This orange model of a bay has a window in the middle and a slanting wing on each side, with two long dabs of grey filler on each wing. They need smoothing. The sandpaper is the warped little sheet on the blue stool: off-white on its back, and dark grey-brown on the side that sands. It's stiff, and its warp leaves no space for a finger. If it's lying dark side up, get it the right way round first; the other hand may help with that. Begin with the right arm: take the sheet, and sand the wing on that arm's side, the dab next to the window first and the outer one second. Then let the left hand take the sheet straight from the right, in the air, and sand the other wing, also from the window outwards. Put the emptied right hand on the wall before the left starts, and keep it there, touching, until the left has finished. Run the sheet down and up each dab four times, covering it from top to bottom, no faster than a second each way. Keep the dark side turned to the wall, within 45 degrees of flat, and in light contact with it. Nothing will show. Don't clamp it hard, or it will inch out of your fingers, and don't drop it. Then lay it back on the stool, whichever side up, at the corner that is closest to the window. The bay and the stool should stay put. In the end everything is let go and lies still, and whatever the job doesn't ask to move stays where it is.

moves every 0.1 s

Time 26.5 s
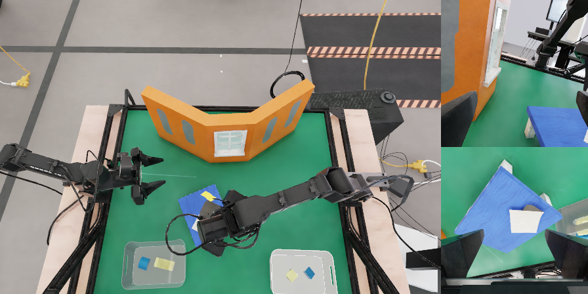C564 R501722291468593515456499410080 L459707329598504520520477405080

R474510496
R483513498501500499500
R490515500
R494515501501500498494
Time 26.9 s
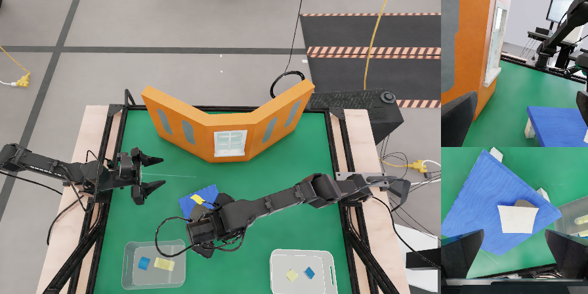C564 R493727290468594516456500410080 L459707329598504520520477405080

R493514501500500499494
R494510499500500500492
R495507500500500501495
R497504500
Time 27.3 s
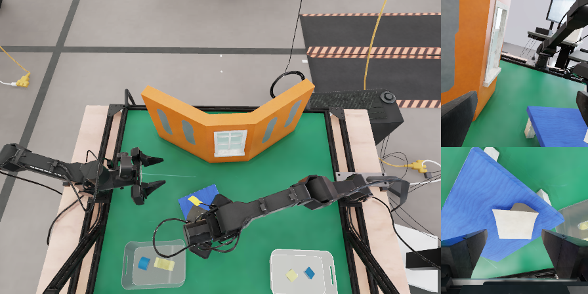C564 R491732290469594516456500410071 L459707329598504520520477405080

hold
hold
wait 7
R500501501
R500503500
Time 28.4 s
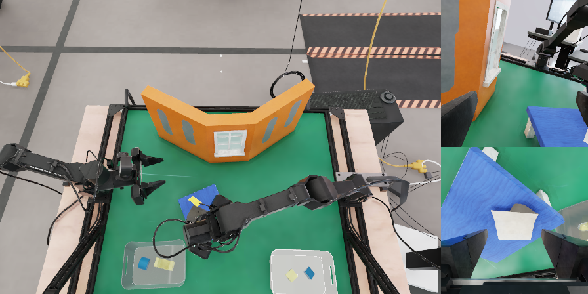C564 R491733290469594516456500410071 L459707329598503520520477405080

R500504500
R500503500
R500504500
R499502500
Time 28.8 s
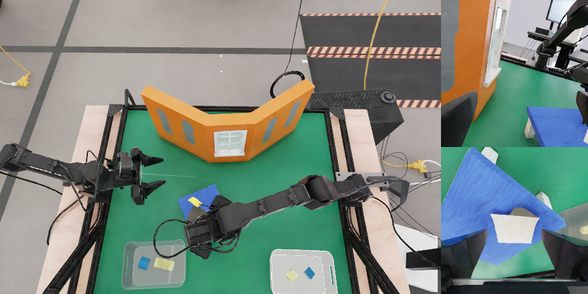C564 R491734290469594516456500410071 L459707329598503520520477405080

R499504501
R500503500
R500503500
R499503500
